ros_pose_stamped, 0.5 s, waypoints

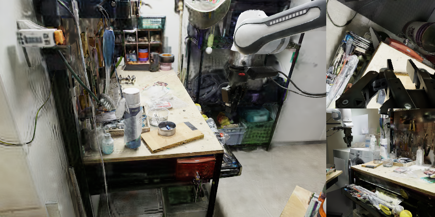R 415 -91 198, 0 12 -99, 15 98 12, 30. Camera 74 631 564, 63 -64 -44, -71 -70 1
pose: {position: {x: 0.4147, y: -0.0912, z: 0.1981}, orientation: {x: -0.074, y: -0.996, z: -0.058, w: 0.006}}
gripper: {position: 0.0299}

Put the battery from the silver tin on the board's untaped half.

pose: {position: {x: 0.6153, y: -0.0363, z: 0.1443}, orientation: {x: -0.207, y: -0.978, z: -0.012, w: 0.004}}
gripper: {position: 0.0301}
